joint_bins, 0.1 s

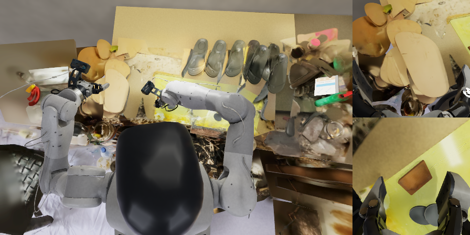R joints 8 -85 -41 -79 23 4 33, 461 70 20, 21 37 -91, 86 -51 -1, 77. L joints 91 -50 -109 -126 36 -4 -74, 455 337 259, 79 -22 -57, -29 -96 -4, 126. Camera 20 -45 1132, 30 1 -95, 5 -100 0

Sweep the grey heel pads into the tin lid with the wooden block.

124 128 130 139 111 102 129 137 128 128 128 128 128 128 128 255
